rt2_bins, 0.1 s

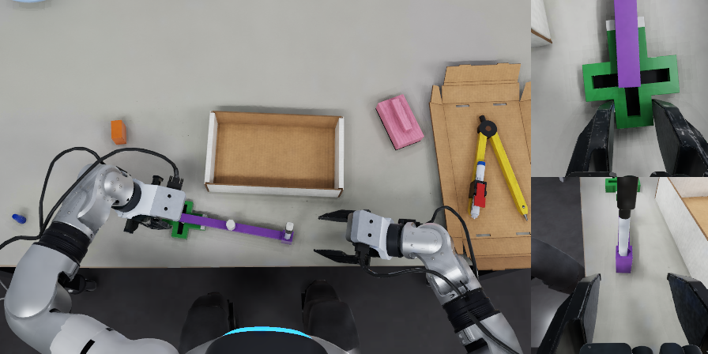R 224 -83 61, 13 88 -45, 99 -14 1, 50. L 256 178 16, -8 -42 -90, -98 18 0, 26. Camera 60 6 938, 28 1 -96, 3 -100 0

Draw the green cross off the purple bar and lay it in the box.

0 128 135 123 128 128 128 138 128 128 128 128 128 128 255
